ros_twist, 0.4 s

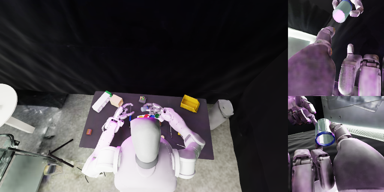R 430 17 225, -40 83 39, -68 -55 48, 37, tips -46 -73 199, -46 -122 200, -25 -78 97, -4 -80 91, 14 -84 82. L 416 126 241, 23 -97 -7, 97 22 13, 50, tips -48 73 195, -47 134 196, -22 83 95, -3 85 90, 15 90 78. Camera -93 -1 1357, 50 3 -87, 4 -100 -1

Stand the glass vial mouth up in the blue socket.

right_twist: {linear: {x: -0.078, y: 0.054, z: -0.037}, angular: {x: -0.72, y: -0.78, z: 0.40}}
right_gripper: {position: 0.021}
right_thumb: {thumb_x: 0.000, thumb_y: 0.000, thumb_z: 0.000}
right_index: {index_x: 0.000, index_y: 0.000, index_z: 0.000}
right_middle: {middle_x: 0.000, middle_y: 0.000, middle_z: 0.000}
right_ring: {ring_x: 0.000, ring_y: 0.000, ring_z: 0.000}
right_little: {little_x: 0.000, little_y: 0.000, little_z: 0.000}
left_twist: {linear: {x: 0.000, y: 0.000, z: 0.000}, angular: {x: 0.00, y: 0.00, z: 0.00}}
left_gripper: {position: 0.054}
left_thumb: {thumb_x: 0.000, thumb_y: 0.000, thumb_z: 0.000}
left_index: {index_x: 0.000, index_y: 0.000, index_z: 0.000}
left_middle: {middle_x: 0.000, middle_y: 0.000, middle_z: 0.000}
left_ring: {ring_x: 0.000, ring_y: 0.000, ring_z: 0.000}
left_little: {little_x: 0.000, little_y: 0.000, little_z: 0.000}
